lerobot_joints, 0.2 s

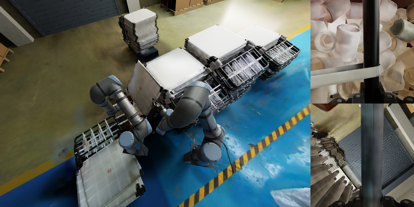R joints -23 -124 -127 -108 -63 34, 467 172 663, 76 65 1, -54 62 57, 20. L joints -43 -146 -114 -12 72 7, 509 519 370, 21 -24 -95, 61 -72 32, 21. Camera -116 -2 1587, 49 14 -86, 15 -99 -8
{"right_j1.pos": -22.5, "right_j2.pos": -123.9, "right_j3.pos": -127.2, "right_j4.pos": -108.1, "right_j5.pos": -63.2, "right_j6.pos": 34.0, "right_grip.pos": 22, "left_j1.pos": -42.9, "left_j2.pos": -145.8, "left_j3.pos": -113.8, "left_j4.pos": -12.2, "left_j5.pos": 71.6, "left_j6.pos": 6.7, "left_grip.pos": 24}

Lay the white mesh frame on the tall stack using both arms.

{"right_j1.pos": -21.6, "right_j2.pos": -114.7, "right_j3.pos": -126.5, "right_j4.pos": -118.1, "right_j5.pos": -62.4, "right_j6.pos": 34.1, "right_grip.pos": 0, "left_j1.pos": -41.7, "left_j2.pos": -136.8, "left_j3.pos": -116.5, "left_j4.pos": -18.8, "left_j5.pos": 71.7, "left_j6.pos": 7.9, "left_grip.pos": 0}
